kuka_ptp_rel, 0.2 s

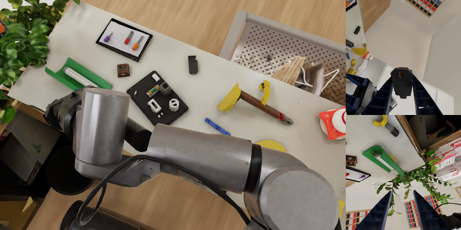R joints -97 -45 76 -119 113 -48 -33, 342 148 194, 26 63 -73, -81 55 19, 41. L joints -35 116 -69 -113 58 -58 -61, 401 287 317, 72 -69 1, 36 38 85, 33. Camera 228 -157 758, 27 10 -96, 35 -94 0

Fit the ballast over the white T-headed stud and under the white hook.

R: PTP_REL {A1 2.30, A2 1.18, A3 1.98, A4 2.61, A5 2.29, A6 4.24, A7 -5.28}
R: GRIP(42.5)
L: PTP_REL {A1 1.90, A2 -0.64, A3 -2.97, A4 -2.01, A5 3.39, A6 -2.36, A7 -2.05}
L: GRIP(0.0)
